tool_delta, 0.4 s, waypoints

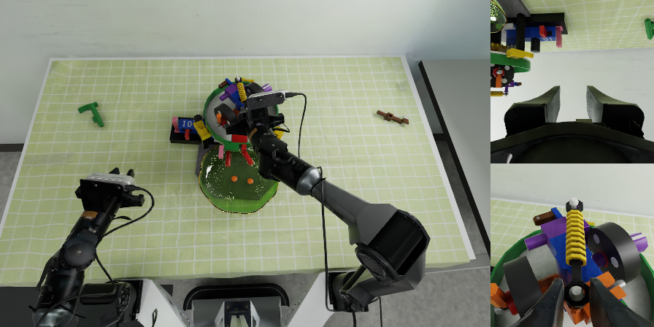R 26 637 435, -20 50 85, 97 -1 24, 18. L -268 650 258, 12 42 90, -99 0 13, 28. Camera 868, 3 91 41, 100 -3 0

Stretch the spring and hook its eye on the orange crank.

R494499501500494499482 L501500500500501500501
